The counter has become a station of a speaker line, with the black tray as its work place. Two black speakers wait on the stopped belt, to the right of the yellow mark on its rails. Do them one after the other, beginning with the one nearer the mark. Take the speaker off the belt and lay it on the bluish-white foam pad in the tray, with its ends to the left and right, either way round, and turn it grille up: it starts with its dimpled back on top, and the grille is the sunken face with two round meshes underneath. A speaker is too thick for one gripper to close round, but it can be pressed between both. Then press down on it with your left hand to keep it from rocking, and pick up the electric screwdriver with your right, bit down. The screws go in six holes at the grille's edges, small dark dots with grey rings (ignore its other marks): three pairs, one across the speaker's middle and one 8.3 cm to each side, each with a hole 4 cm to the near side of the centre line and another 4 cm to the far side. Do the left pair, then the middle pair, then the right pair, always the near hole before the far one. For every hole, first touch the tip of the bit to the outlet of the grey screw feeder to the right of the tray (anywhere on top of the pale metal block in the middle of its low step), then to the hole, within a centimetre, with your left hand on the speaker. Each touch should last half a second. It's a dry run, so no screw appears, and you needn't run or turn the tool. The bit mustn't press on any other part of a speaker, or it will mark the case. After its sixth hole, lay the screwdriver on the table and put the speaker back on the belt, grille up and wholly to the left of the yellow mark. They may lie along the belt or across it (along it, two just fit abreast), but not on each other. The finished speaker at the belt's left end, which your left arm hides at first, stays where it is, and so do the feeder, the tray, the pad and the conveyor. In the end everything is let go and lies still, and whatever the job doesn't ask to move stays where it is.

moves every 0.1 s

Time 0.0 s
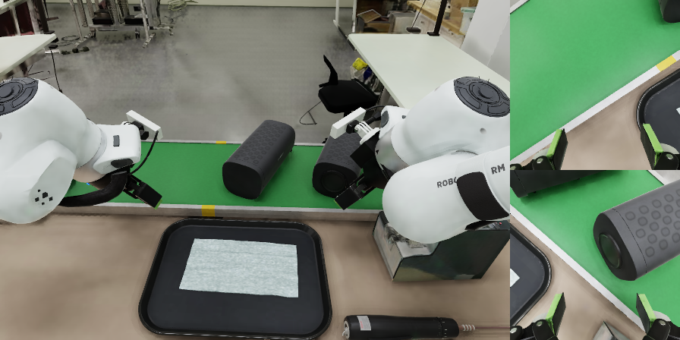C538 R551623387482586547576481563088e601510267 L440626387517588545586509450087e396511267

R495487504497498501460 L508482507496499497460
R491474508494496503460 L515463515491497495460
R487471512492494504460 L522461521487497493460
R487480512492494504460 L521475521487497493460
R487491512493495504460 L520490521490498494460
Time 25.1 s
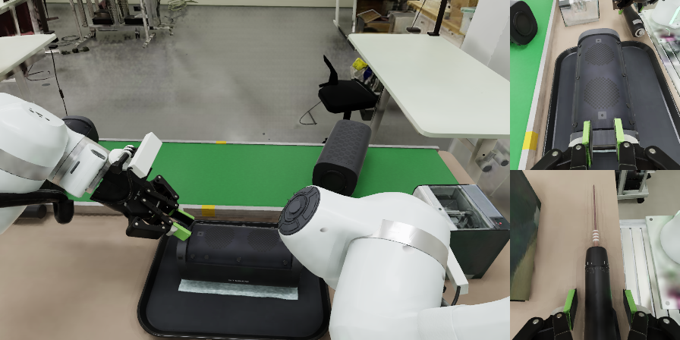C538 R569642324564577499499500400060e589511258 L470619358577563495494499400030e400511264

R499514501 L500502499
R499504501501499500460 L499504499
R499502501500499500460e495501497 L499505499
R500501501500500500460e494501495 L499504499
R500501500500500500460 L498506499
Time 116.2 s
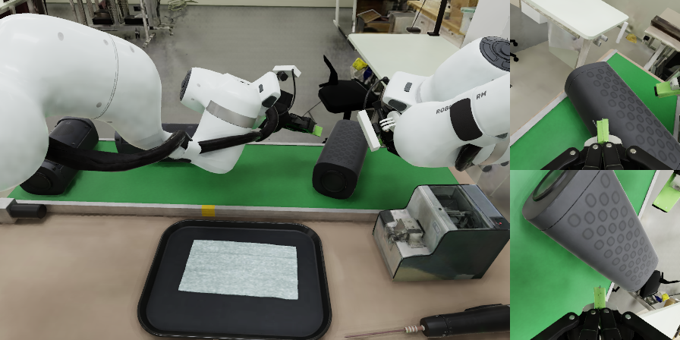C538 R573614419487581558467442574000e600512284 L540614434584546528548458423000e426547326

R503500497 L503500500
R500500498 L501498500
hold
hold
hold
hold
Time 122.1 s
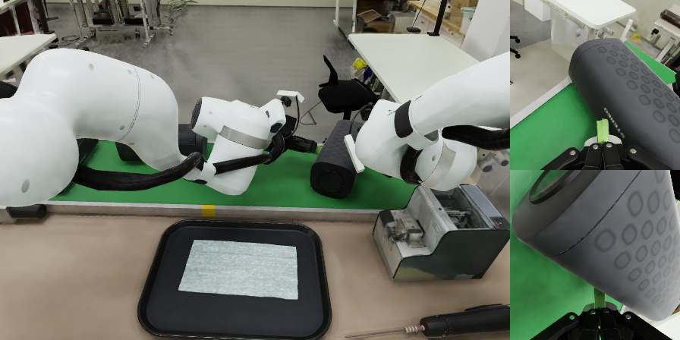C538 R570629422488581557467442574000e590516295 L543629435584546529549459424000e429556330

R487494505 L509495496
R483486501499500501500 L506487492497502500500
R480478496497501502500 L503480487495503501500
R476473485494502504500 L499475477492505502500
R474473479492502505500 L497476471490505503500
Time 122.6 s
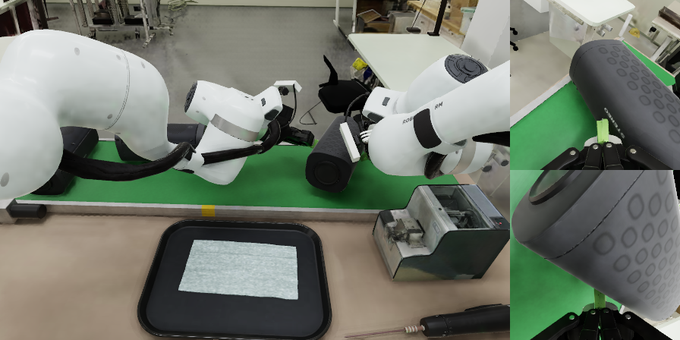C538 R566623418487585552471447580000e594514290 L540622432583550525550455426000e427550327

R471476477491503506500 L494479469489506504500
R469477477490503506500 L493481470488506505500
R468480477490503507500 L492484469487506505500
R469481476490503508500 L492485468487506505500
R468482476490504508500 L492486467487506506500
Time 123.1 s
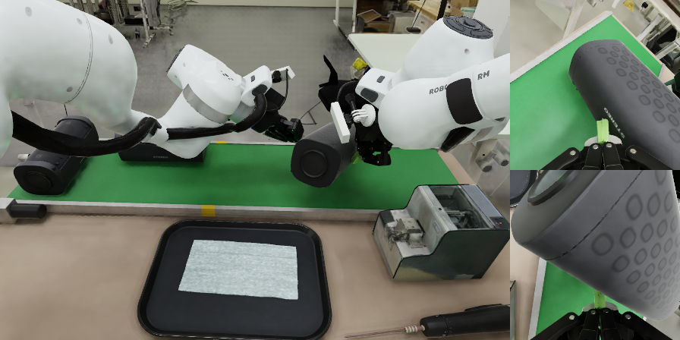C538 R556615405482592534482463591000e604511281 L531615420578562507549446432000e422538320

R468482476490504508500 L491486467487506506500
R468482477490504509500 L491486468486506506500
R468483477490503510500 L491487467486505506500
R468483477490503510500 L491487467486505507500
R467482478490504510500 L490487467486505508500
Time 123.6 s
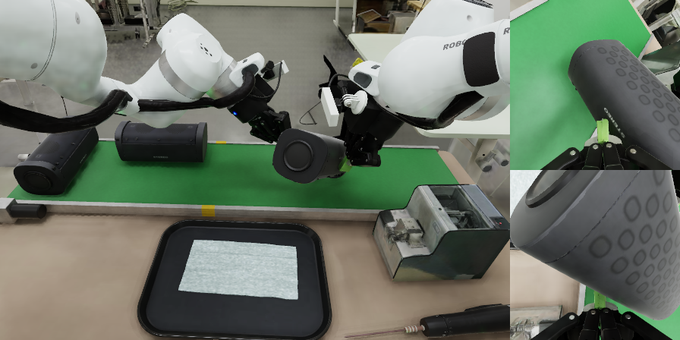C538 R545610390471595515493482598000e608511277 L521610408569571487553438442000e418532315

R467483477489504511500 L490488467485506508500
R467483479489504511500 L490488468485506508500
R468484480489504512500 L490489468485505508500
R468485480490505512500 L490490467485505509500
R468488479490505513500 L490493466485505510500
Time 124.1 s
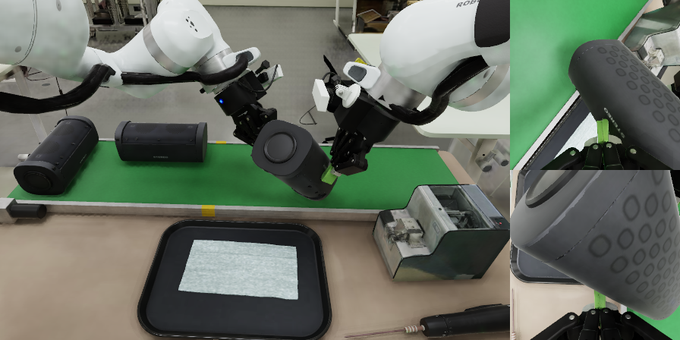C538 R533606376456590495501506600000e610511276 L510606395555576465560435453000e417532315

R467490480489505513500 L490494466485505510500
R467493481489505514500 L490498467484505510500
R467495482489505514500 L490500468484505510500
R468498483490505514500 L490502468484504511500
R468499484489505514500 L490502468484504511500
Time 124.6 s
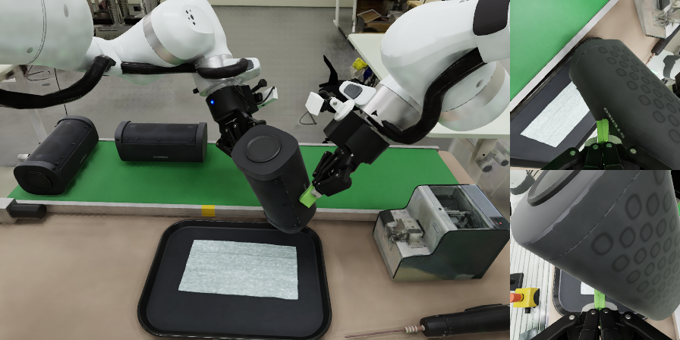C538 R520607361438575478504531595000e610511277 L499608381536573442570438465000e418535319

R468500485489506514500 L490503468484504511500
R468502486489506514500 L490505469484504512500
R470506487490506514500 L491509470485504512500
R471508488490506515500 L492511471486504511500
R473508491491506514500 L493510473487503511500
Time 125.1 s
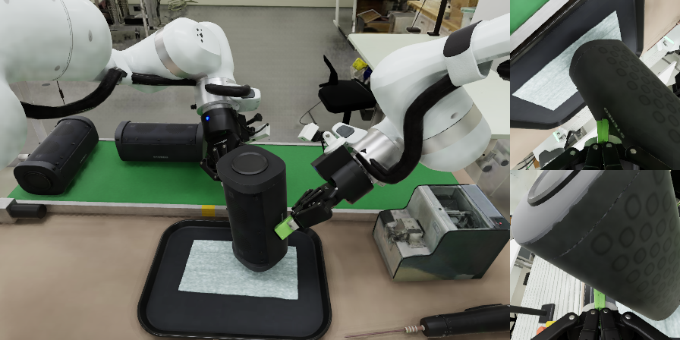C538 R509613348422553467500554584000e606511281 L489614370517563424581447474000e420541324

R475506494492506513500 L495508475488502510500
R482500502497504507500 L501501483492501506500
R488496508500503504500 L506498488495500502500
R489492510500503503500 L507495489496500502500
R490495509500504504500 L508498488496500502500
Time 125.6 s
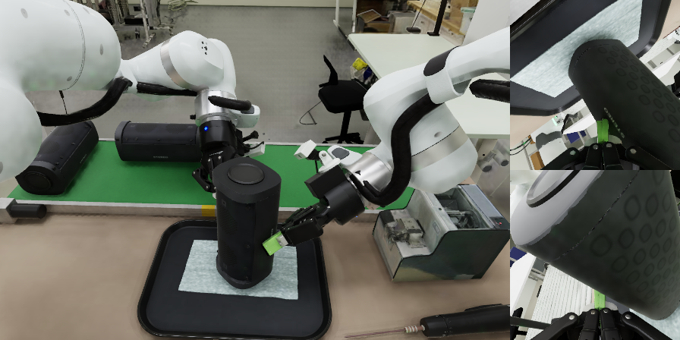C538 R505615343417543465497560580000e600512283 L485616366510558419585453477000e421544326

R492500511501504503500 L509503491
R493500513502503502500 L510504492
R492499513502503501500 L510502492
R492497512501503501500 L508501492
R494498511501503501500 L508501493
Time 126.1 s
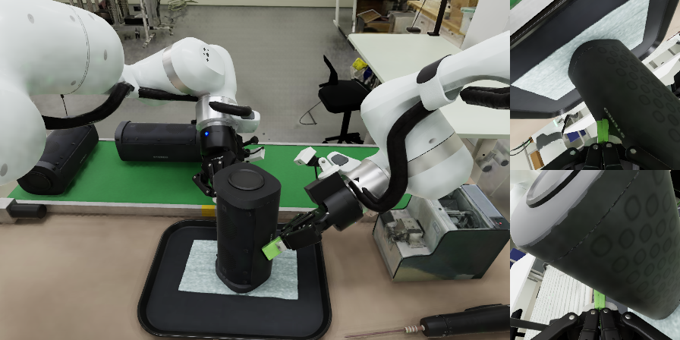C538 R504619343417542465497560580000e598512285 L485619365510557418585453477000e421545327

R497498508502503502500 L506501496
R500498506502503502500 L503501499
R499497506501503501500 L503501499
R501497503 L500501502
R502497500 L498501504
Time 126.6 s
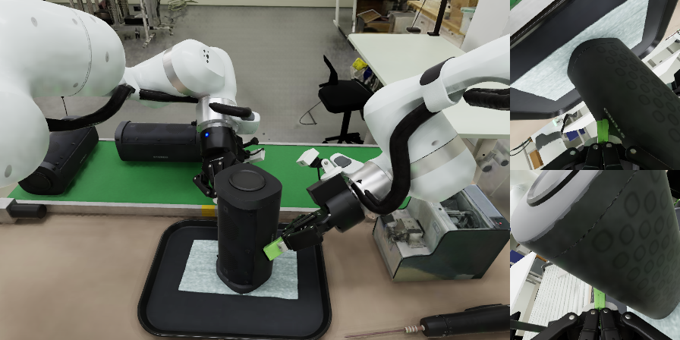C538 R505619343415542467498560580000e599512284 L485619365510556418585452478000e421546327

R504497498 L496501506
R504499497506500495500 L495501506504500496500
R503501497511500489500 L496502505509501492500
R500498497513501486500 L497502501512500491500
R501499497513501486500 L497502499512500491500
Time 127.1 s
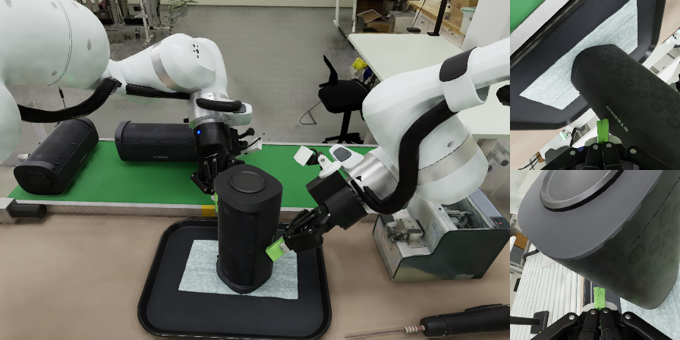C538 R506619342423559475507547588000e609511278 L484619368517564425578445471000e418539322

R503502499513501485500 L498503501512500490500
R502501498513501485500 L498502501512500489500
R502499498513501485500 L498502500512500490500
R503500499513501485500 L499502499512499490500
R503500500514500485500 L500502500512499490500
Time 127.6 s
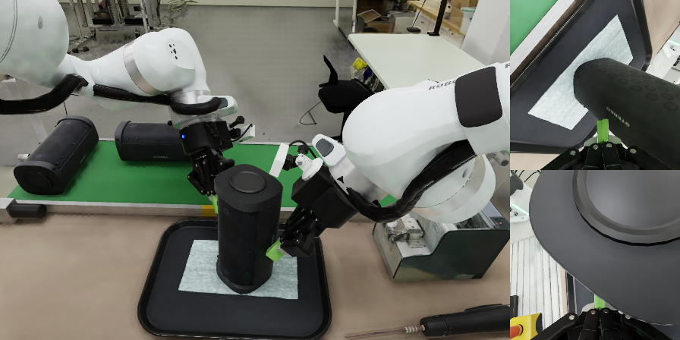C538 R507619342442581493517521596000e613511270 L484620368530574440567438458000e413527310

R503500500514501485500 L499502500512500489500
R503500500513501485500 L499502500512500489500
R503500500513501485500 L499502501511499490500
R503500500508501491500 L499501500507499495500
R502499500503501497500
